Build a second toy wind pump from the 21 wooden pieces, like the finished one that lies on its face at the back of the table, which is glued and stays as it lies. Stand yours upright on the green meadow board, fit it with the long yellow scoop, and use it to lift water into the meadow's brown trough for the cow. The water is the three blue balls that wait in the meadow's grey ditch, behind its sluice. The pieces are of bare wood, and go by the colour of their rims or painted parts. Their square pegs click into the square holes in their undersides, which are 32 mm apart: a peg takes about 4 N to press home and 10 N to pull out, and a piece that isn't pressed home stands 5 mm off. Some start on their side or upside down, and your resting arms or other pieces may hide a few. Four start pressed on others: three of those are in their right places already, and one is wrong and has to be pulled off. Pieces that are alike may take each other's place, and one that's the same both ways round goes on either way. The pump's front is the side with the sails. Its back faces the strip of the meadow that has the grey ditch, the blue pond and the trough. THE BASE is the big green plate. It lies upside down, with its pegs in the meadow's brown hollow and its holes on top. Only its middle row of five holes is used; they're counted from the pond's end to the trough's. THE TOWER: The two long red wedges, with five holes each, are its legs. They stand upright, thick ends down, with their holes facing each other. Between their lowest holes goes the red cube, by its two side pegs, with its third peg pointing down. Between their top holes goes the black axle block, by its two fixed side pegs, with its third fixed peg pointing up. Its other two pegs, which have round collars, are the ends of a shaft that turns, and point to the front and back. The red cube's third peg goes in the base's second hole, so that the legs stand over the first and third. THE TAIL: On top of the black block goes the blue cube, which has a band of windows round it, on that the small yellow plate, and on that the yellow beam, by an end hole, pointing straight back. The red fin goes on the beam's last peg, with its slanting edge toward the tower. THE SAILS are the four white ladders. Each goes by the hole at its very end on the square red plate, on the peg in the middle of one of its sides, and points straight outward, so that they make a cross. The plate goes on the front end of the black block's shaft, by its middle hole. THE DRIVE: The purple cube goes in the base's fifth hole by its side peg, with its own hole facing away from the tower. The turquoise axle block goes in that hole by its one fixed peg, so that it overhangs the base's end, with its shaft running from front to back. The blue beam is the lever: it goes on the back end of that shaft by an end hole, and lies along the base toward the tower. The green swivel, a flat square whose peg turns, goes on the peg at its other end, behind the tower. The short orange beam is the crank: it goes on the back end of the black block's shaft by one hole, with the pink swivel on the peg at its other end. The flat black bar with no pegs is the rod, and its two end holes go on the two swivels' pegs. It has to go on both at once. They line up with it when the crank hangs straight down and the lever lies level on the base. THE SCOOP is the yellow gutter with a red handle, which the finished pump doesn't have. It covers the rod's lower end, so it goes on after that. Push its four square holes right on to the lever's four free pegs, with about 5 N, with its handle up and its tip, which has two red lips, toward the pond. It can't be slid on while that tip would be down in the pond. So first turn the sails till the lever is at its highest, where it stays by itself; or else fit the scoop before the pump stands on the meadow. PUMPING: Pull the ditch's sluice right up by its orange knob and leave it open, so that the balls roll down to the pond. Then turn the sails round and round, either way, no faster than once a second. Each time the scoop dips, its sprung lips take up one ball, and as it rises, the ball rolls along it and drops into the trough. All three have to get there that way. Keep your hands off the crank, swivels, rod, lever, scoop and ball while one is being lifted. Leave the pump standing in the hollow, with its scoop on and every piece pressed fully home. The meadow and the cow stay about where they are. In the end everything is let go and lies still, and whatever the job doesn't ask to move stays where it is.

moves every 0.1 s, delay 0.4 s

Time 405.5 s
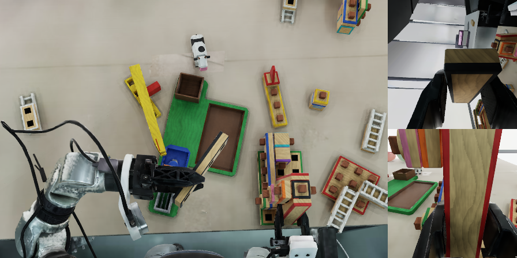C572 R547710279499499600600502501032e581685218 L507658280599507491493600494031e438687261

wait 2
L503505500495498501490
L505511500491497503490
L508517500486495505490
L510519500484495506490
L512522500482494507490
L512523500481494507490
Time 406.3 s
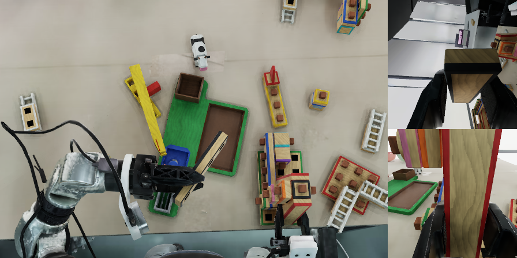C572 R547710279499499600600502501031e581685218 L507659280599507492492599491031e438687261

L512524500481494507490
L511523500480494507490
L511523500480494506490
L511524500479494506490
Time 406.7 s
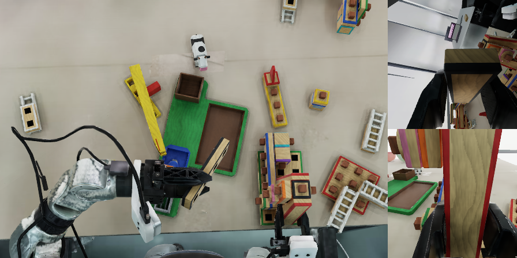C572 R547710279499499600600502501031e581685218 L510666280599513497487594470031e436688258

L511524499479494507490
L511524499479494507490
L512523499480494507490
L512524499480494506490
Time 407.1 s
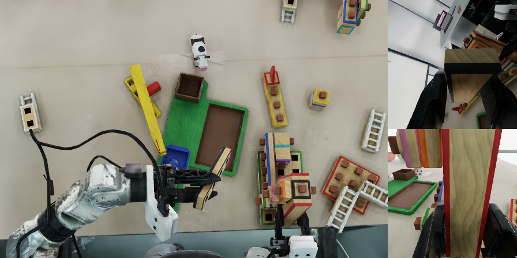C572 R547710279499499600600502501031e581685218 L513673281598519501484585450031e435688257

L511524499480494507490
L511524499480494507490
L511524499481494507490
L511524499481494507490
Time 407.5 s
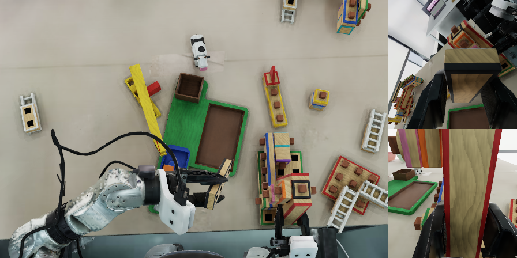C572 R547710279499499600600502501031e581685218 L517682281596528503483566426031e436688258

L510524499480494507490
L510524501480494507490
L511525501480494507490
L512524501481494507490
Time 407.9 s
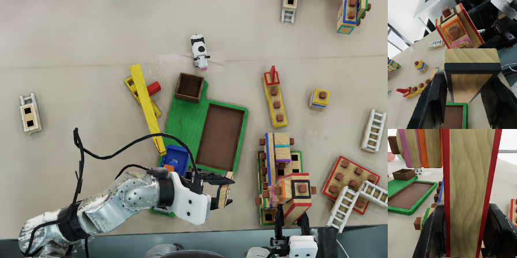C572 R547710279499499600600502501031e581685218 L521690281593536503485544411031e440689261

L512522501483494507490
L511518501486495506490
L508513500490497505490
L509507500494498503490
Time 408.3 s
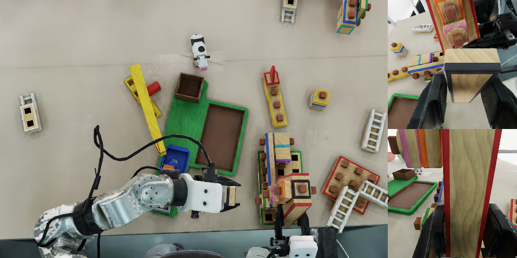C572 R547710279499499600600502501031e581685218 L524698281591542500489523403031e445692264

L510503500497499501490
L510501499
L509501500499500501490
L509500499
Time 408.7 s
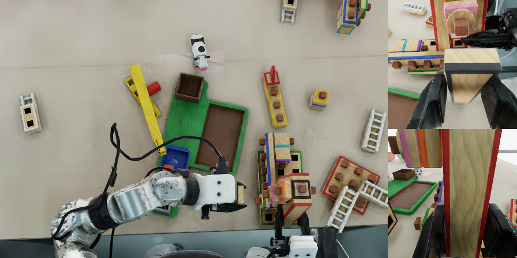C572 R547710279499499600600502501031e581685218 L529705281587549497495502400031e451694266

L509500499
L508499499500500500490
L506498500
L503498500
